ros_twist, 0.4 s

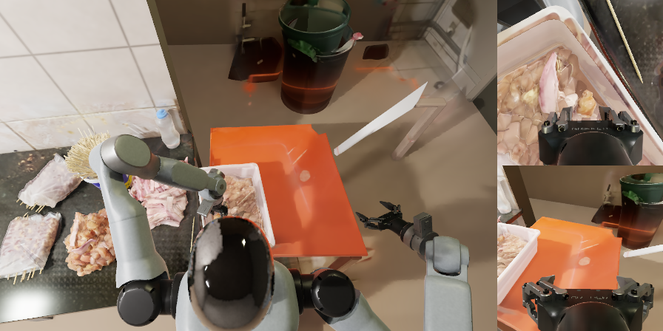R 298 -459 237, 74 33 -59, 38 -92 -3, 102. L 365 95 7, -1 0 -100, 43 90 0, 46. Camera -91 -23 1201, 51 -1 -86, -3 -100 0

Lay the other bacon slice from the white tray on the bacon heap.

right_twist: {linear: {x: 0.000, y: 0.000, z: 0.000}, angular: {x: 0.00, y: 0.00, z: 0.00}}
right_gripper: {position: 0.102}
left_twist: {linear: {x: 0.001, y: 0.002, z: 0.095}, angular: {x: 0.00, y: 0.00, z: 0.00}}
left_gripper: {position: 0.047}
